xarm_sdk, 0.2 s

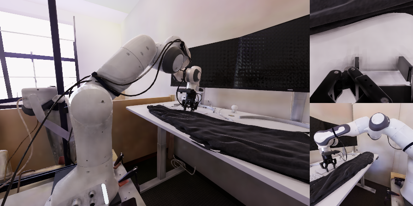R 662 200 9, -21 1 -98, 1 100 1, 64. Camera -40 -444 242, 53 83 -17, 84 -54 0
arm.set_servo_cartesian([662.2, 199.5, 9.0, 179.6, -12.3, 179.6])
arm.set_gripper_position(621)

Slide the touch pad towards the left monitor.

arm.set_servo_cartesian([677.5, 196.2, 6.9, 180.1, -10.2, 181.4])
arm.set_gripper_position(625)
